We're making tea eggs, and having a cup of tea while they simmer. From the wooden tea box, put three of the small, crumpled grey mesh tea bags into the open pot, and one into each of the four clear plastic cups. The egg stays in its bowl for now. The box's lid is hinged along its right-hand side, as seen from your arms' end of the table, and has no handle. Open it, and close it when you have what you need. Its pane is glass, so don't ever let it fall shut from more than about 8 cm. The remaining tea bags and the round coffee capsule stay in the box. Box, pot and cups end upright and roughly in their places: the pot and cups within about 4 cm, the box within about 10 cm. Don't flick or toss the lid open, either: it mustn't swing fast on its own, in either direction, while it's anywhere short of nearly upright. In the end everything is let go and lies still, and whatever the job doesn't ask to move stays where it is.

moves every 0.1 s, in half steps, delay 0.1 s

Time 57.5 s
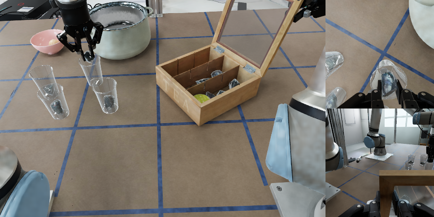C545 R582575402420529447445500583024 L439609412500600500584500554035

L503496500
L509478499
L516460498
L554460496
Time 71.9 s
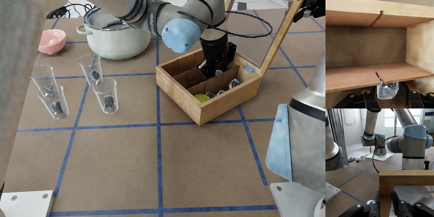C545 R582575402420529447445500583024 L544629408524596514581472552039

L497484500500500500467
L496466498500500500475
L489420495500500500475
L484374494500500500475
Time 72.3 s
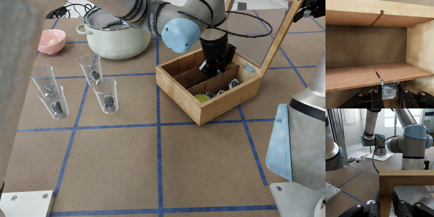C545 R582575402420529447445500583024 L544628408524596513581472552026

L476346498
L471332501
L447338526500500503490
L425348547499500506490
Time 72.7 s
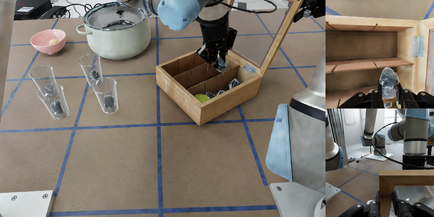C545 R582575402420529447445500583024 L542613407524596513581473552026

L388382578496500508490
L358412605495500511490
L335444624494500512490
L320466637494500512490
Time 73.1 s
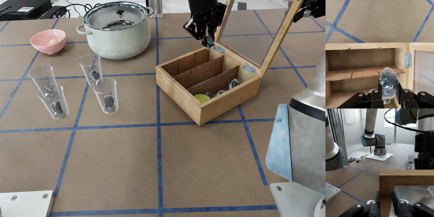C545 R582575402420529447445500583024 L530598415521597511582476553026

L312480643493500515490
L307486646493500515490
L306494648493500515490
L306496648493500515490
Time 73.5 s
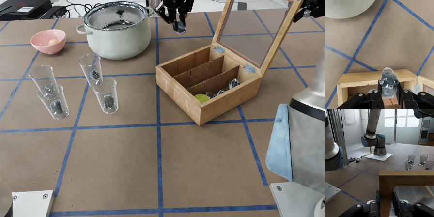C545 R582575402420529447445500583024 L509595432516598509583482553025

L306498648493500515490
L304498649492500516490
L304498649491500514490
L303498647491500514490
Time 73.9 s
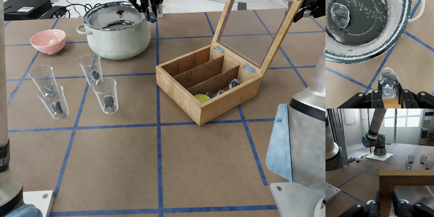C545 R582575402420529447445500583024 L486595450510599506584489554025

L308498644491500514490
L311498641492500513490
L336500621494500512490
L360500603495500511490
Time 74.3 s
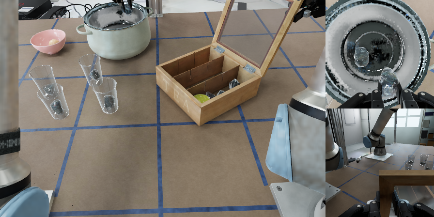C545 R582575402420529447445500583024 L463595467504600502584496554025

L401500571496500508490
L433500548497500507490
L460498526
L478498514
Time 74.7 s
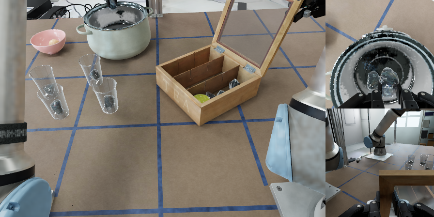C545 R582575402420529447445500583024 L450595477501600500584499554025

L487498507
L492498503
L494498502
L497500502
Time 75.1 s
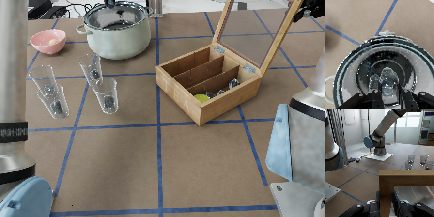C545 R582575402420529447445500583024 L448595478500600500584500554025

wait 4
L500508500
L500514500
L500548500
L500580500
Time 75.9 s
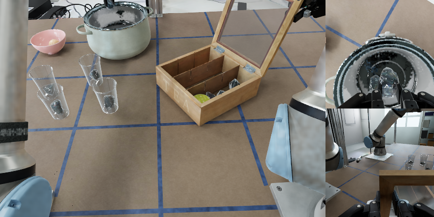C545 R582575402420529447445500583024 L448595478499600500584501554025

L499606498
L500624497
L500606497
L500586497
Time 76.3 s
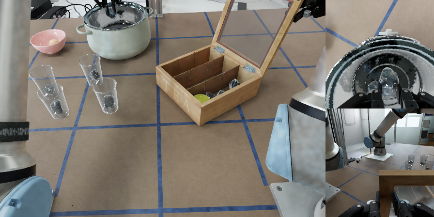C545 R582575402420529447445500583024 L448606479499600500584501554025

L500556497499500498522
L502534499499500498522
L502518499499500498522
L502510499500500500522
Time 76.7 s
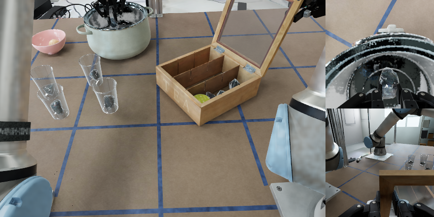C545 R582575402420529447445500583024 L448614478500600500584501554026

L502496499500500500519
L502486499
L517448486502500499500
L530412473502500496500
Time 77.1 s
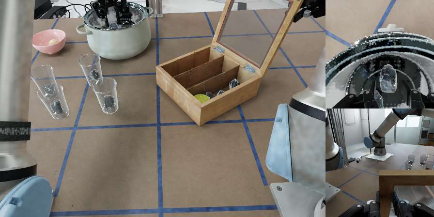C545 R582575402420529447445500583024 L448615478500600500584501554047

L568382444505500494500
L601368415506500491500
L633392384506500488500
L657420365506500488500
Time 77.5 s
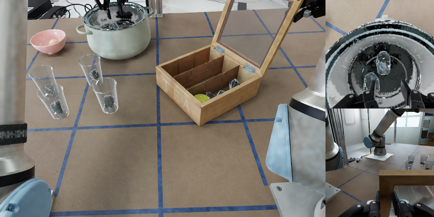C545 R582575402420529447445500583024 L454603473502600501584498554047

L670448353508500487500
L678470347508500487500
L680482343509500486500
L682490342508500484500
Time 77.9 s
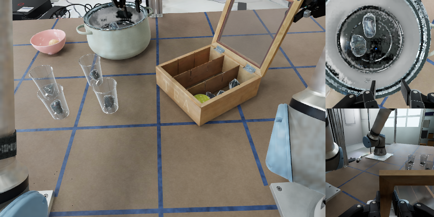C545 R582575402420529447445500583024 L474596457507600504584492554047

L682494342508500484500
L683494341508500484500
L683496341508500484500
L683496341508500484500
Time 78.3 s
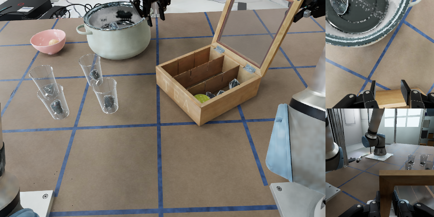C545 R582575402420529447445500583024 L496595438513599507583485554047

L682496339508500484500
L682496339508500484500
L682496339509500486500
L682498339509500486500
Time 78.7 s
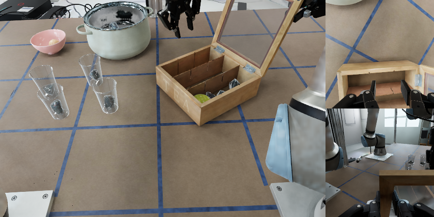C545 R582575402420529447445500583024 L517595420519598511582479553047

L677516348508500487500
L669534358508500487500
L641566388506500488500
L616598414504500492500
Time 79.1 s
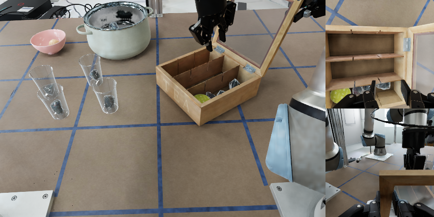C545 R582575402420529447445500583024 L539597402524596514581472552047

L582610446503500493500
L557614469
L536594484
L520572493
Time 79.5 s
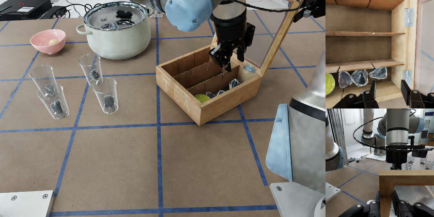C545 R582575402420529447445500583024 L550609394527595516580469552047

L511546495
L505526496
L502514496
L502506496
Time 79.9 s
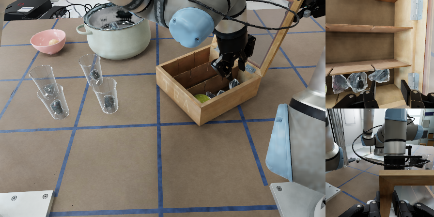C545 R582575402420529447445500583024 L552615394527595516580468552047

L500504497
hold
hold
hold
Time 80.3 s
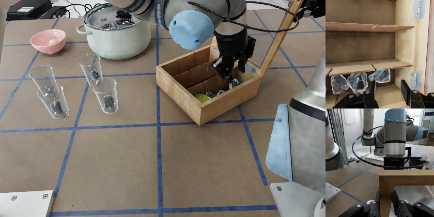C545 R582575402420529447445500583024 L552616394527595516580468552047

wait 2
L500500497
L500504497
L500524497
L503540500
L507560503
L510574503
L510568503
L507558503
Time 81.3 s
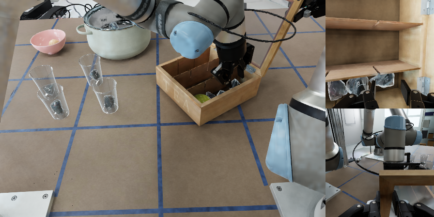C545 R582575402420529447445500583024 L553623394528595516580468552047

L506540501
L504524502
L501514502498500501460
L501508502498500501460
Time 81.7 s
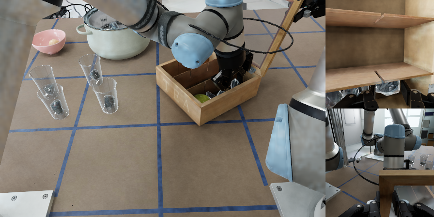C545 R582575402420529447445500583024 L553628394528595516580468552047

L501504502500500500460
hold
L498484501500500500464
L496466498500500500466
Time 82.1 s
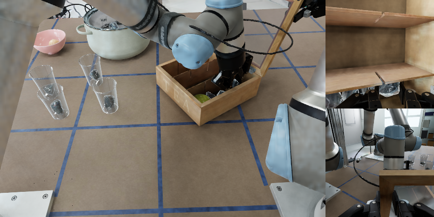C545 R582575402420529447445500583024 L553629394527595515580469552034

L489420495500500500466
L483374493500500500466
L475346496
L468334501
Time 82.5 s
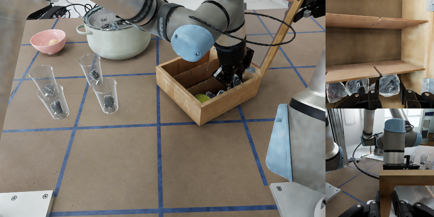C545 R582575402420529447445500583024 L552622393527595515580469552034

L447340526500500503490
L427350550499500506490
L394386586496500508490
L367418613494500512490
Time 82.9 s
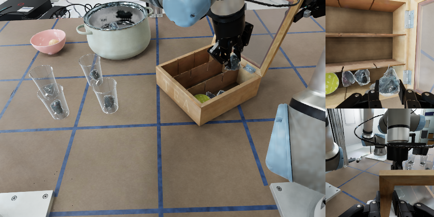C545 R582575402420529447445500583024 L547603395526596514580470552034

L346448635492500513490
L331468649493500515490
L323480655493500515490
L320488657493500515490
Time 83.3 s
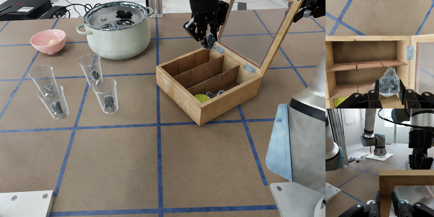C545 R582575402420529447445500583024 L530596410521597511582476553034

L317494659492500516490
L315498660492500516490
L315498660490500517490
L315498660490500517490
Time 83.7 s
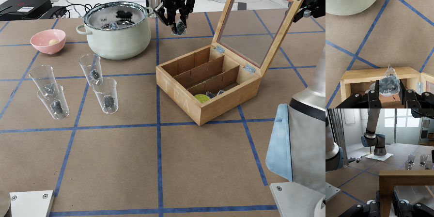C545 R582575402420529447445500583024 L508595429515599508583483553034

L315498660490500517490
L315500660492498516490
L317500657492498516490
L319500655492500516490
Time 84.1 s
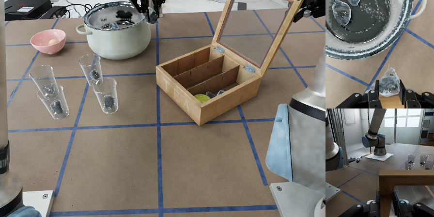C545 R582575402420529447445500583024 L487595448508600504584491554034

L339500636492500513490
L359500619494500512490
L399500585494500509490
L430500557496500505490
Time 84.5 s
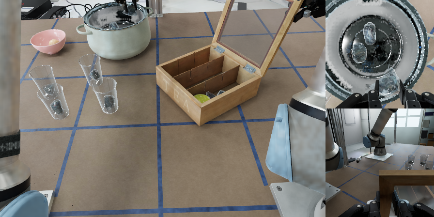C545 R582575402420529447445500583024 L467595465502600501584498554034

L459498535
L477498519
L487498509
L492500506
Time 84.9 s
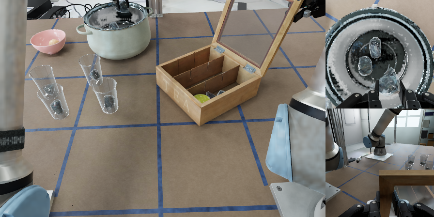C545 R582575402420529447445500583024 L461595470501600500584500554034

L495500504
L497500502
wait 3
R498500497502500499490 L497506502
R495498496502500496490 L498514501
R481490487509500486490 L498546501
R468482479515500477490 L500578500
R447474464525500462490 L500608500
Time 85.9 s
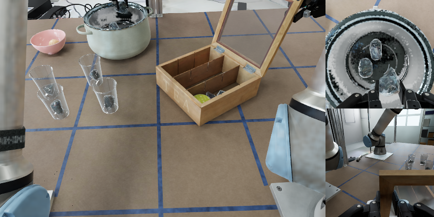C545 R581575402421531448445500583024 L460597471500600500584500554034

R430470454532500452490 L499624498
R416474445536500444490 L499608498
R410482439540500439490 L500586497
R404494436543500437490 L500556497500500500516
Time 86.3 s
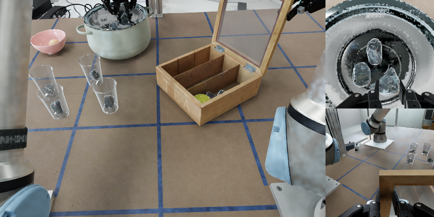C545 R573571397428551452445500583024 L460610471500600500584500554034

R402504435543500437490 L500534497500500500516
R402516435545500436490 L502518499500500500516
R403526437545500436490 L502510499500500500516
R406536437545502436490 L502498499500500500515
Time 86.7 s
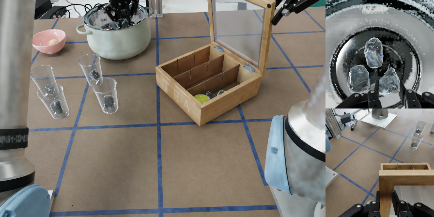C545 R562572389446575463444501583024 L460615471500600500584500554043

R410544439545502436490 L502490499
R414554442545502436490 L502452499
R416562445545500436490 L502414499
R421570448545500436490 L500364500
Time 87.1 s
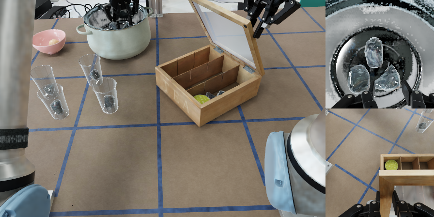C545 R550577381469592478445501583024 L460614471500600500584500554050

R426576452546500437490 L500326500
R431582456546500437490 L502328499
R436586460546500437490 L502340499
R443592465546500437490 L502382499
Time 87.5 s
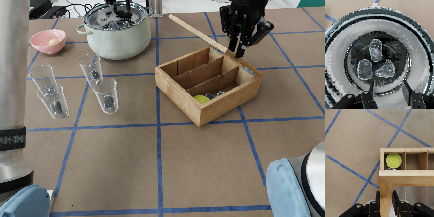C545 R541586375495600495444501583024 L460597471500600500584500554050

R448598469546500437490 L502420499
R456602473546500437490 L503450498
R461606476546500437490 L503472498
R474600484542500442490 L503482498
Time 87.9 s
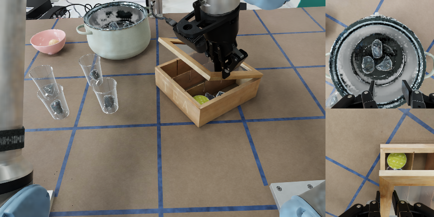C545 R535598371522597513445501583024 L460586471500600500584500554050

R483592490539500448490 L502488499
R493570497528500460490 L502490499
R501552502522500472490 L502492499
R502532503513500483490 L502494499
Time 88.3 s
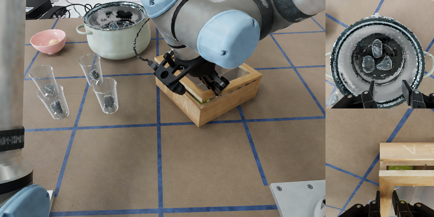C545 R533609370542586527445501584024 L460585471500600500584500554050

R504518502507500490490 L502496499
R502510503504500495518
R501506502502500499518
R501496502502500499518
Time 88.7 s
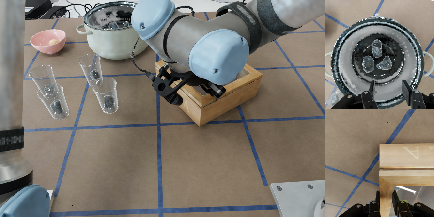C545 R533612370547583531445500584024 L460584471500600500584500554050

R500486500500500500518
R500448500500500500512
R500410500
R498380501
